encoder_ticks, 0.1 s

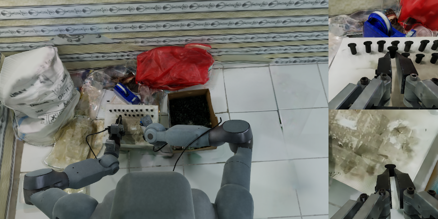R joints -5 74 -74 86 115 -25 54, 404 53 132, 23 12 -97, 46 -89 0, 8. L joints 39 -46 58 -79 -59 -33 -40, 499 218 138, 93 -8 -36, -8 -100 1, 8. Camera 49 -18 1552, 33 0 -94, 0 -100 0
1988,2886,1208,3028,3361,1760,2657,8,2488,1527,2705,1146,1380,1674,1595,8

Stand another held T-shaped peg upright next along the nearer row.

1992,2893,1199,3023,3357,1757,2655,3,2505,1518,2690,1169,1408,1662,1597,4
